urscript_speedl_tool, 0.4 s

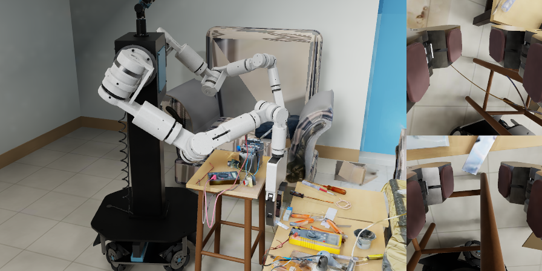R 289 941 1579, -1 100 0, -46 0 -89, 63. L 426 815 2074, 18 90 -40, -16 -38 -91, 40. Base. Camera 956, 0 34 94, 100 0 0

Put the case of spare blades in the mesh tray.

speedl(in_tool([0.001, 0.000, 0.007, 0.00, 0.00, 0.01]), a=5) # right
rq_move(96) # right
speedl(in_tool([0.000, 0.000, 0.000, 0.00, 0.00, 0.00]), a=5) # left
rq_move(155) # left
set_base([0.000, 0.000, 0.000])
